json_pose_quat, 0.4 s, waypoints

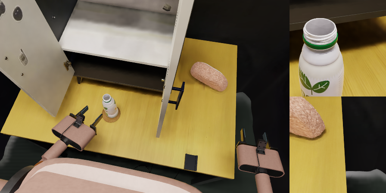R 373 -421 277, 93 -1 -36, -1 -100 3, 78. L 344 234 254, 88 -32 -34, -32 -95 6, 69. Camera 68 -43 1132, 41 8 -91, 19 -98 0
{"right": {"position": [0.373, -0.421, 0.277], "rotation": [0.012, 0.825, 0.005, 0.565], "gripper": 0.078}, "left": {"position": [0.344, 0.234, 0.254], "rotation": [0.116, 0.811, -0.116, 0.562], "gripper": 0.069}}

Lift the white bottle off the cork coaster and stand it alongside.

{"right": {"gripper": 0.077}, "left": {"position": [0.404, 0.225, 0.227], "rotation": [0.114, 0.803, -0.156, 0.564], "gripper": 0.068}}
